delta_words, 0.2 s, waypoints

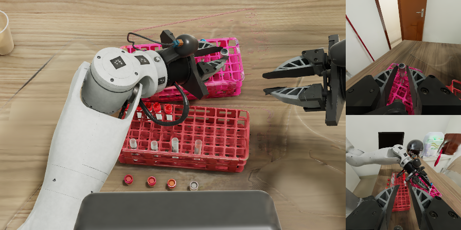R 144 631 374, -89 43 16, 18 0 98, 30. L 84 752 514, 77 41 49, 50 11 -86, 25. Camera 859, -1 89 45, 100 1 0

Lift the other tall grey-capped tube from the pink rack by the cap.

R right 0 open 1 L right 3 down 1 tipaway 0 open 1
